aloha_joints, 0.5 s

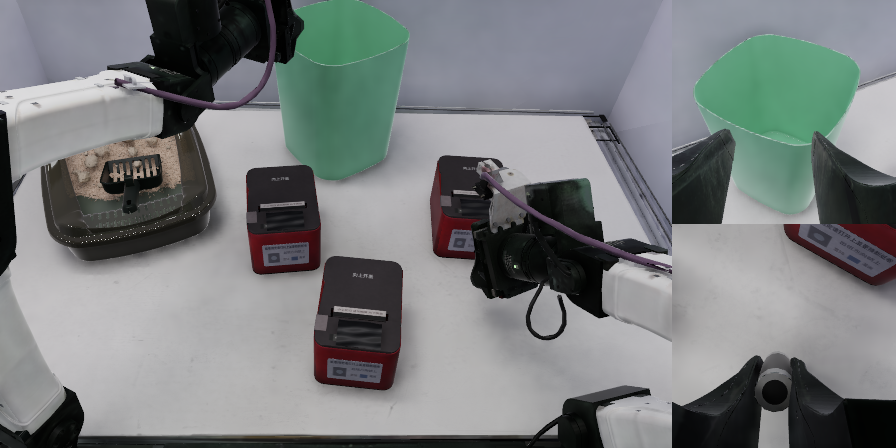R joints 14 56 24 -10 -7 -7, 257 -224 82, 69 29 -66, 40 -92 1, 18. L joints -27 95 74 25 0 0, 483 63 344, 89 -45 7, -45 -89 0, 47. Camera -243 3 699, 69 -2 -72, -1 -100 2
[-0.478, 1.662, 1.299, 0.431, 0.001, -0.003, 0.51, 0.247, 0.984, 0.419, -0.171, -0.124, -0.116, 0.20]

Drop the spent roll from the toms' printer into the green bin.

[-0.478, 1.662, 1.299, 0.431, 0.001, -0.003, 0.51, 0.250, 0.956, 0.514, -0.353, -0.119, -0.111, 0.00]
